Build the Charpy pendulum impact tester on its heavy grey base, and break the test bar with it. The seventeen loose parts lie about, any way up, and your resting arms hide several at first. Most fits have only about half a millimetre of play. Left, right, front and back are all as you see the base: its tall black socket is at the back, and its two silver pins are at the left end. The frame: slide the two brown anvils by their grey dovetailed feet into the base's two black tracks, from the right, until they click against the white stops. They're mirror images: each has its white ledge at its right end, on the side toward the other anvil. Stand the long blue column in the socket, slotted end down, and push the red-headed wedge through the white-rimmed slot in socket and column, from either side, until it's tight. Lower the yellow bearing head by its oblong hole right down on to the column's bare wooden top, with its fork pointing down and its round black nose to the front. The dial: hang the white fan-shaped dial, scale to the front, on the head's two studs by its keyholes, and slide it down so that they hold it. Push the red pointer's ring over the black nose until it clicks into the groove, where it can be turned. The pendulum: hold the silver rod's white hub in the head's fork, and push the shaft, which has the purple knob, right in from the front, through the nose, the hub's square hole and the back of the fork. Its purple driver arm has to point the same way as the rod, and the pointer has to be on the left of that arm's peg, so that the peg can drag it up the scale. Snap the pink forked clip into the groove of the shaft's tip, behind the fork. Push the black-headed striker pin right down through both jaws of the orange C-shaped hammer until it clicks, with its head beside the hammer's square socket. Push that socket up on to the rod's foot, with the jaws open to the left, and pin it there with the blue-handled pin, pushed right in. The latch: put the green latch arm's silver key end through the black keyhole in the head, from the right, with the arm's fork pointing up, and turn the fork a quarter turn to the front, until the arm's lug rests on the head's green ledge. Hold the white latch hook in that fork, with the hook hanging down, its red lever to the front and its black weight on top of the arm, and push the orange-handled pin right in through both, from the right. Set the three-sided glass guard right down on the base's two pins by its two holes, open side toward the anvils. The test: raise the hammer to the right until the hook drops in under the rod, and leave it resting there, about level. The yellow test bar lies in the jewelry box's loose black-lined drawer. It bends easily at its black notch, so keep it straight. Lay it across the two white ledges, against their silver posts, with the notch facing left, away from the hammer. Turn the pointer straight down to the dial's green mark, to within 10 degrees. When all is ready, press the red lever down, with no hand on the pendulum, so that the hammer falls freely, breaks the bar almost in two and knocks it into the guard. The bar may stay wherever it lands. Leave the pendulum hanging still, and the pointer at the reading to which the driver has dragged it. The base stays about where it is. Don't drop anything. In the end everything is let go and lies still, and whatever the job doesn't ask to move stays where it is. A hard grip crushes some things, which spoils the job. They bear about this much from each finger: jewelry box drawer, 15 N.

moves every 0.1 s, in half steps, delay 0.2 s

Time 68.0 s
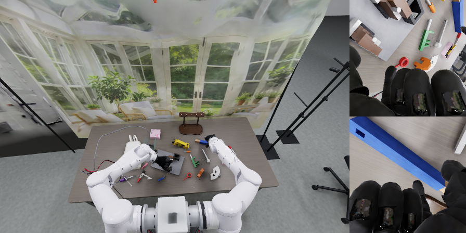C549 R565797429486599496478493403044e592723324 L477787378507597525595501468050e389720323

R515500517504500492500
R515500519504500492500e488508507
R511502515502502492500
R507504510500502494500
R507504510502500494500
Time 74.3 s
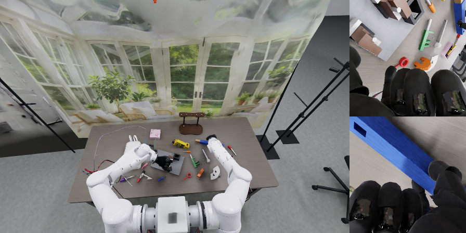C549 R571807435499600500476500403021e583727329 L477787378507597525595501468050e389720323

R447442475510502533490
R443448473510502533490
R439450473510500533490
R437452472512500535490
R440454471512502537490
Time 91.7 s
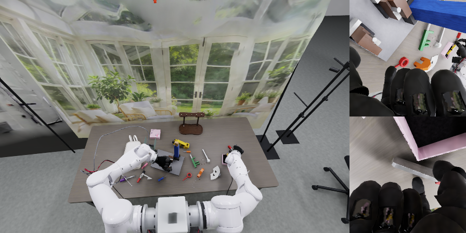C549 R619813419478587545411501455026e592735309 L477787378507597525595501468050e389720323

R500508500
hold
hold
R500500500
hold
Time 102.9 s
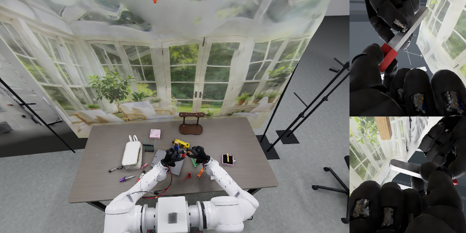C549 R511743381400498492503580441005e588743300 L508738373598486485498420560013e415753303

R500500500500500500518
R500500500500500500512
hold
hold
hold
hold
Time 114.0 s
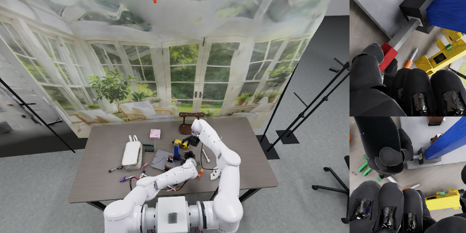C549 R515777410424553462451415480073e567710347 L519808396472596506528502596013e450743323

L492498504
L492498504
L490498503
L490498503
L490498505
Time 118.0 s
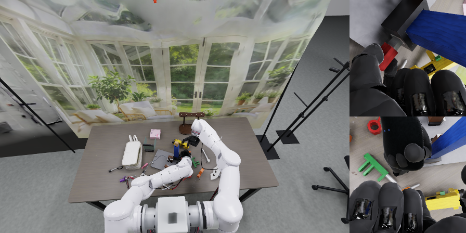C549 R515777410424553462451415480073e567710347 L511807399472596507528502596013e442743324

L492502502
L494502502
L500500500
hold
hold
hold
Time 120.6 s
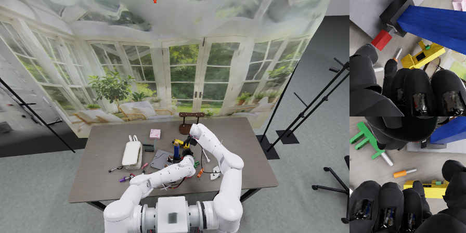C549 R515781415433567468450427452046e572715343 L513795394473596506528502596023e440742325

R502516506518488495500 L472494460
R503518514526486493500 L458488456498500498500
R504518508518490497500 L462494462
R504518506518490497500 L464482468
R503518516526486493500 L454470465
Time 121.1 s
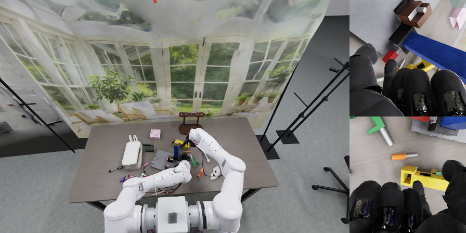C549 R515785419440576475454442433046e575718340 L506792383473596504528503596023e429745322

R502518508518488495500 L461474474
R502520506518488495500 L459472480
R505520514526486493500 L449464481
R504520506518488495500 L457470488
R504522504518488495500 L454472495
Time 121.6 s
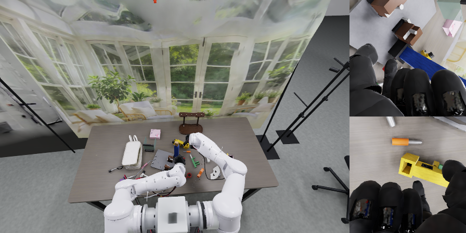C549 R516788423445582484459456420046e577721337 L497787377473596504529503596023e419745320

R503518514524486493500 L446470501502500502500
R504520506518490495500 L452474505e461496484
R504518504514492495500 L477496519e485502487
R504514506514492495500 L490516528
R504514504512492497500 L490520531
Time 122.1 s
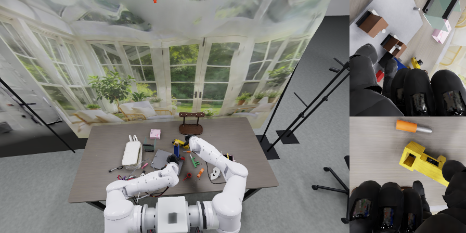C549 R516792427450587496467477408046e579725334 L486780375473596506529503596023e409742318

R506514502510494497500 L493516526
R506512502508496496500 L497510522
R504510502506496498500 L497508518
R504510504510496499500 L497502512
R506512508514494497500 L498500506
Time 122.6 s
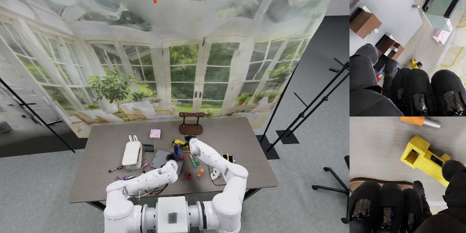C549 R516794428453588502472487405046e579726332 L484784381473596505528503596023e409743317

R506518506514492495500
R506518506514492495500
R504514502510494497500
R502508498
hold
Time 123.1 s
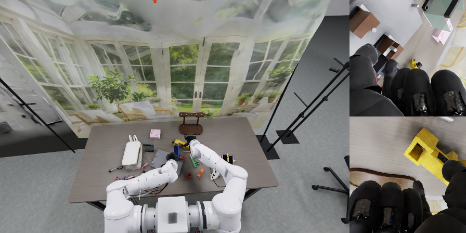C549 R517796430455589510478500402046e579728331 L484784382473596505528503596023e409742318

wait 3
R496504500
R490508501
R486510503
R486510503
R490506501
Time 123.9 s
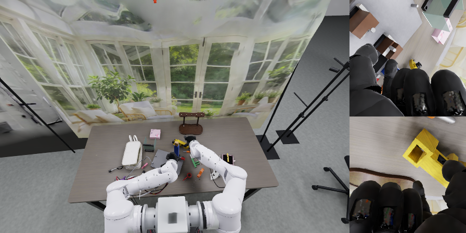C549 R516797431455589510479501402046e578729331 L484784382472596505528503596023e409742318

R488506501
R488508501
R486510503
R486510503
R488506501
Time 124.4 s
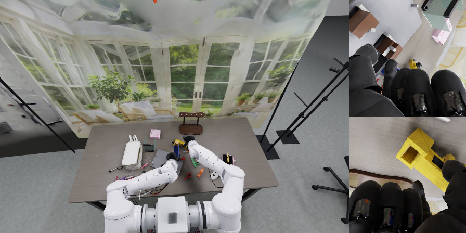C549 R513799431455589510479501402046e576730332 L484784382472596505528503596023e409742318

R488506501
R488508501
R486510501
R490508501
R490506501
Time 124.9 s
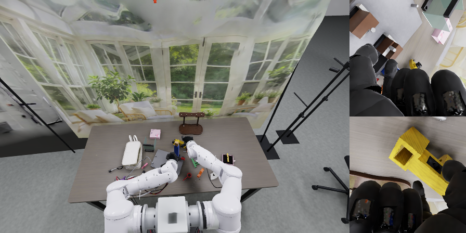C549 R510801432455589510479501402046e573731333 L484784382472596505528503596023e409742318

R488508501
R484508501
R490506501
R494504502498500500487
R494504502498500500487
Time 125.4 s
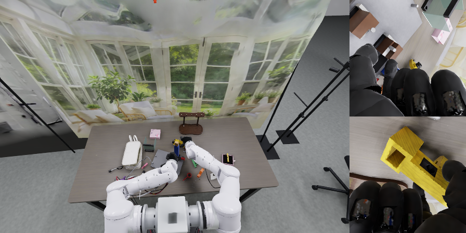C549 R508802432455589510479501402046e570732334 L484784382472596505528503596023e409742318

R492502502500500500495
R492502502
R496500502
hold
hold
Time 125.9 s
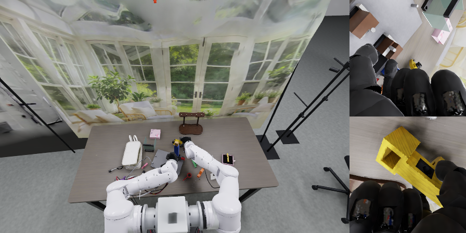C549 R507803432455589510479500402034e569732334 L484784382472596505528503596023e409742318

hold
R498500500500500500466
R498500500500500500466
R500500500500500500481
R500500500500500500481
R500500500500500500481
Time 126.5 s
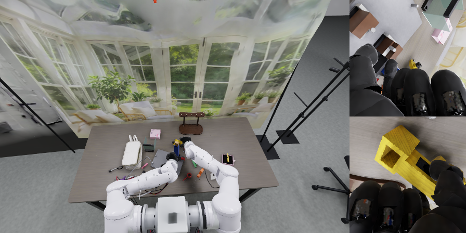C549 R507803433455589510479501402023e569732334 L484784382472596505528503596023e408742317

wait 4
R500478500 L494474502497498484540
R500456500 L488448505494498470540
R506428506504494502490 L481432509494494464531
R511414511506488502490 L481432509492494463513
R523408515508484500490 L482438507492494461506
R525408515510482501490 L479440509492494461500
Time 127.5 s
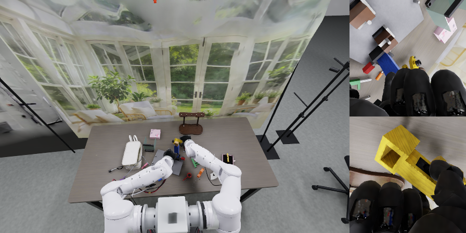C549 R506797432455589509481500402023e572730334 L483776383489599501527502596068e403741315

R527408516510480501490 L480446507490494463500
R527410514510480501490 L479448509492492463500
R527408514512480499490 L479450509492492463500
R525408511512480499490 L480454507492494463500
R520408507510478499490 L480454507492494463500
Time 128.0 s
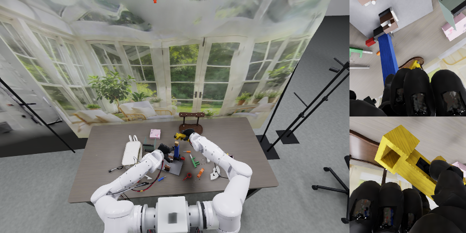C549 R512775434454588506499506400023e584720333 L479760384527596492524502597073e393738308

R518406503510478499490 L480458507490494463500
R512408499510478499490 L480462507490494465500
R508412494510478499490 L479466509492494467500
R504438496508484498490 L486478505495496480500
R502438494508484498490 L486480505493496478500
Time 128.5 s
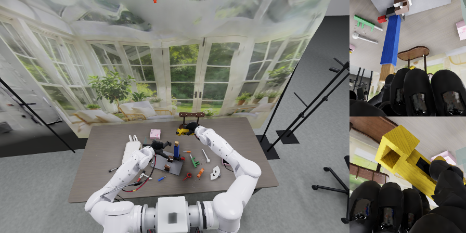C549 R515757433454589503518512402023e591712332 L476750385554583487521502598073e389738301

R499432486508478496490 L488474503492496469500
R500438492508484496490 L484482505493494478500
R501438488508482496490 L486484505493496480500
R495436476508474492490 L488478503492496471500
R497442484508482496490 L488484505495496478500
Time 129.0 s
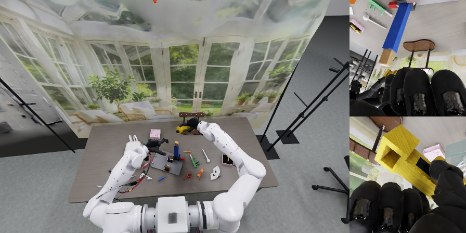C549 R515743431457590501534517408023e594707331 L473743387572568485518503598073e388740296

R495444478508480494490 L488486503493496476500
R490444463509470490490 L488478503492496469500
R493450476508480492490 L488486505493496480500
R491456473508480492490 L488490505493496478500
R486460457509472486490e502490500 L488486503492496467500
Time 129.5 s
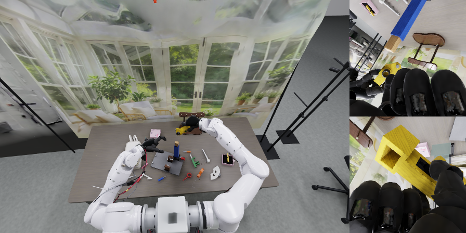C549 R513730423464593497556519419023e595701331 L470737388587547483516505599073e390743291

R479458447509466484490 L484486505488494463500
R473464444509466484490 L484488505488494463500
R465482442509466482490 L490494503493496478500
R459494440509466482490 L496502502498498492500
R455510441507470482490
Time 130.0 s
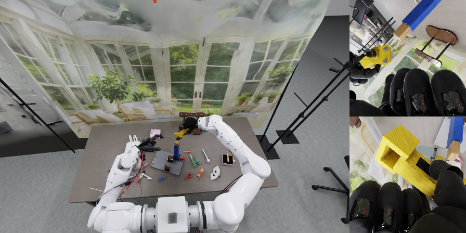C549 R509723411478597495577514438023e595698332 L468733389596521484515508599073e393747287

R453520445507474482490
R464516462505482488490
R464520466503484490490
R460526466505484488490
R464524468503486490490
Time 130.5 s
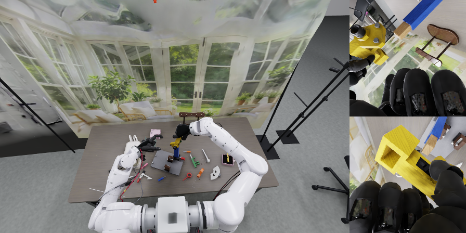C549 R499727399493600496590505456023e593697335 L467734389597519484514508599073e394747286

R471524474500488494490
R477528481502490494490
R475528479500490494490
R479522481500492496490e492494508
R489514489e498490504
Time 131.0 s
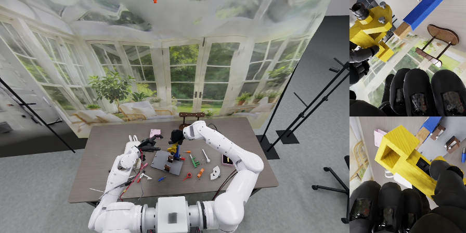C549 R493733394500600498594499465023e589699337 L467734389597519484514508599073e394747286

R496512496
R498510500
R500514498
R500514498
R500514498
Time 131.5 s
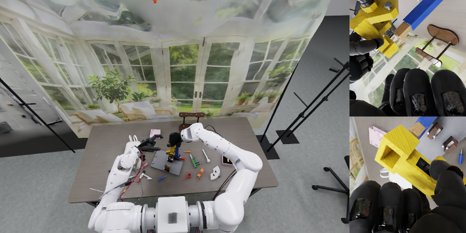C549 R490738391502600499595497468023e588698338 L467734389597519484514508599073e394747286

R500514498
R500510498
R500504498e502490500
Re502488500
R502496502
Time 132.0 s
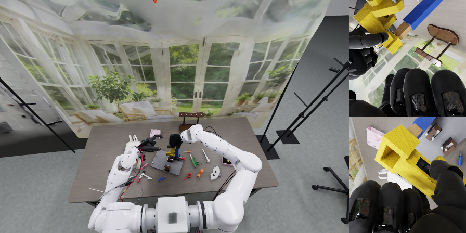C549 R490742391502600498595497468023e588700338 L467734389597519484514508599073e394747286

R500496502
R500496500
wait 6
R502502502
R504504502
R504506502
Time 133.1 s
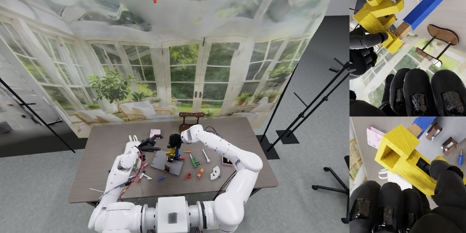C549 R490741391502600498595498468023e589699338 L467734389597519484514508599073e394747286

R504508500
R502510500
R502510500
R502508500
R502508500e502490500
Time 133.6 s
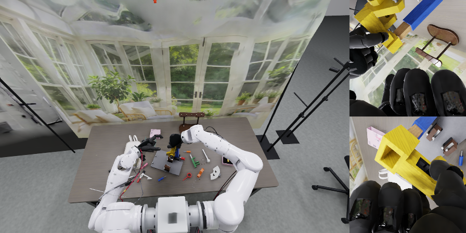C549 R490742391502600499595498468023e589699337 L467734389597519484514508599073e394747286

R502508500e502488500
R504508502
R502504502
hold
hold
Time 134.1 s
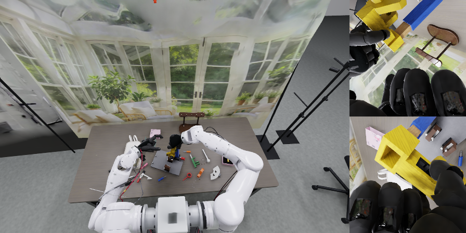C549 R490743391502600498595498468023e589698337 L467734389597519484514508599073e394747286

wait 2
R500500500
R500502500
R500506500
R500510500
R500514498
R500514498
R498512500
R498512500
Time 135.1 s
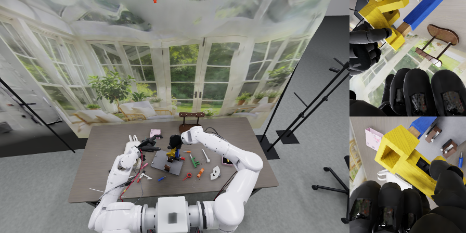C549 R491745391502600499595498468023e589698337 L467734389597519484514508599073e394747286

R498512500e500492502
R500512498e500492500
R502510500
R500508500
R500510500
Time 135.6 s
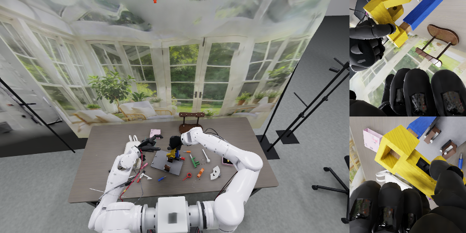C549 R490747391502600498595498468023e589698338 L467734389597519484514508599073e394747286

R500512500
R500512500
R500512498
R500514498
R500516498
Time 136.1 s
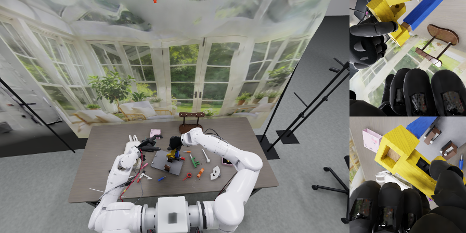C549 R491749391502600499595498468023e589698337 L467734389597519484514508599073e394747286

R500500500
R500500500500500500490
hold
hold
hold
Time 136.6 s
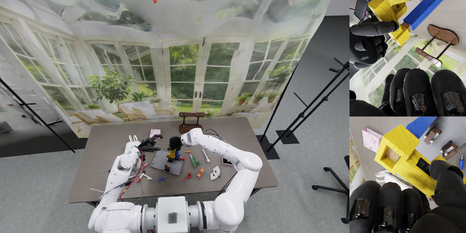C549 R490750391501600499595498468023e589699337 L467734389597519484514508599073e394747286

R500500498498500500490
R502498496494500502490
R502498498
hold
R498496500
